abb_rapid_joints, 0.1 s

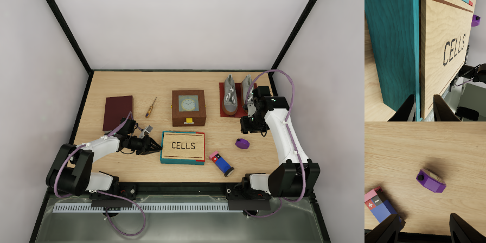R joints 0 74 69 -78 -1 -5, 230 -301 186, 14 2 -99, 10 -100 0, 49. L joints -16 78 26 -13 55 -31, 184 106 81, -1 -85 -53, 0 -53 85, 19. Camera -179 -1 961, 50 -1 -86, 0 -100 1
T_ROB_R: MoveAbsJ [0.4,74.3,69.4,-77.8,-1.2,-4.8], vmax, fine, tool0;
T_ROB_R: g_MoveTo 49.2;
T_ROB_L: MoveAbsJ [-16.3,77.6,26.0,-13.3,54.5,-30.8], vmax, fine, tool0;
T_ROB_L: g_MoveTo 19.3;

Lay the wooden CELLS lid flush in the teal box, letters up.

T_ROB_R: g_MoveTo 50.0;
T_ROB_L: MoveAbsJ [-13.1,76.8,28.7,-20.2,56.6,-25.3], vmax, fine, tool0;
T_ROB_L: g_MoveTo 19.8;
